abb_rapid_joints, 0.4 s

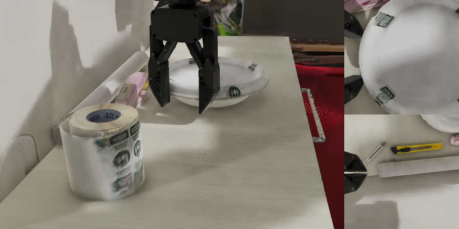R joints -67 -51 69 -110 1 55 48, 591 -193 80, 53 17 -83, 85 -12 51, 2. L joints -76 35 -84 -101 -14 47 -85, 480 118 22, 0 0 -100, -95 30 0, 65. Camera 367 759 286, 19 -90 -40, -98 -19 -3
T_ROB_R: MoveAbsJ [-67.0,-50.5,69.3,-109.8,1.2,54.6,48.0], vmax, fine, tool0;
T_ROB_R: g_MoveTo 2.4;
T_ROB_L: MoveAbsJ [-75.8,35.1,-84.3,-100.5,-13.6,47.3,-85.4], vmax, fine, tool0;
T_ROB_L: g_MoveTo 65.1;

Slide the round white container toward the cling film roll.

T_ROB_R: g_MoveTo 1.2;
T_ROB_L: MoveAbsJ [-77.1,29.3,-88.0,-104.7,-12.5,57.0,-84.4], vmax, fine, tool0;
T_ROB_L: g_MoveTo 64.8;
